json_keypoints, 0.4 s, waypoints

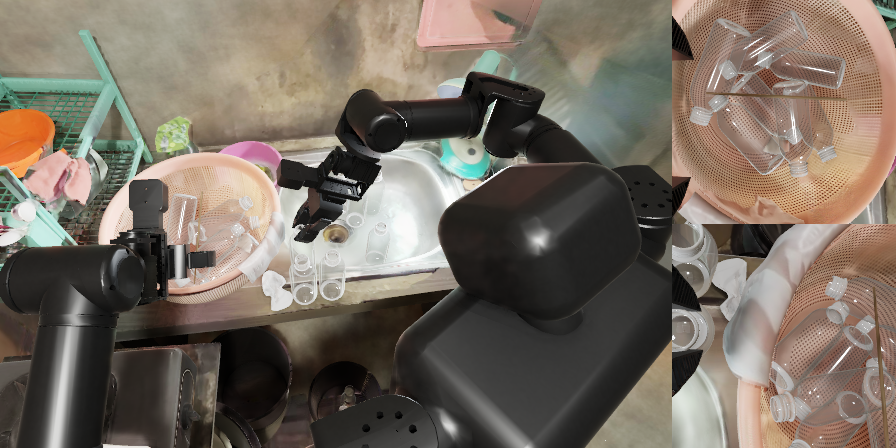R 470 20 169, 25 40 -88, 86 -52 0, 28. L 491 263 274, 46 -32 -83, -58 -82 -1, 80. Camera -4 316 972, 45 -38 -81, -63 -78 2
{"right": {"points": [440.4, -28.0, 274.7, 449.3, 32.8, 168.8, 490.6, 7.9, 168.9]}, "left": {"points": [436.1, 300.9, 373.6, 462.0, 222.1, 273.5, 519.7, 304.1, 274.0]}}

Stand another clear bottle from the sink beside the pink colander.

{"right": {"points": [437.4, -25.9, 266.2, 446.0, 34.3, 160.1, 486.0, 11.0, 160.3]}, "left": {"points": [436.7, 301.8, 373.5, 462.4, 223.2, 273.2, 520.4, 304.5, 274.1]}}
